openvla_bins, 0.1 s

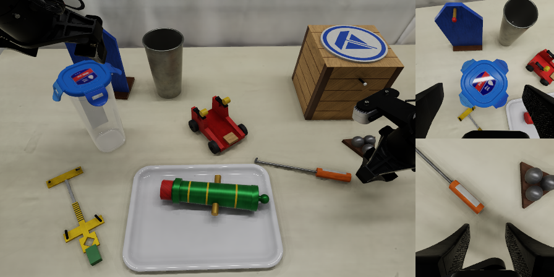R 294 52 505, -10 51 86, 86 -39 33, 45. L -209 -131 421, 6 16 98, 99 13 -8, 99. Camera 484, 2 -63 -78

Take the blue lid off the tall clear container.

122 127 131 128 112 108 112 128 132 137 128 128 128 255
